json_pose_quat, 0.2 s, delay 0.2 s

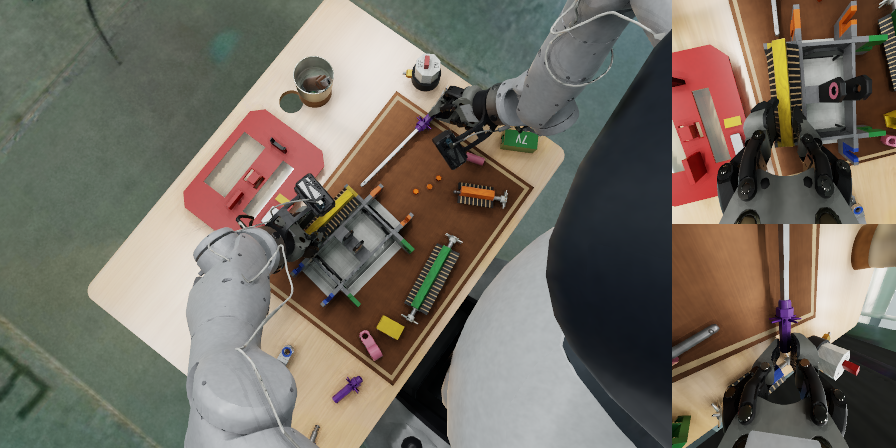R 314 -351 30, 60 19 -77, 80 -11 59, 14. L 361 -17 68, -16 -61 -78, -98 21 4, 17. Camera 224 105 1109, 10 -14 -98, -80 -60 0
{"right": {"position": [0.314, -0.351, 0.030], "rotation": [0.147, 0.680, 0.652, 0.302], "gripper": 0.014}, "left": {"position": [0.361, -0.017, 0.068], "rotation": [0.268, 0.599, -0.729, 0.195], "gripper": 0.017}}

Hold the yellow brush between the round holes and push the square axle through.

{"right": {"gripper": 0.000}, "left": {"position": [0.363, -0.017, 0.054], "rotation": [0.250, 0.607, -0.732, 0.183], "gripper": 0.000}}
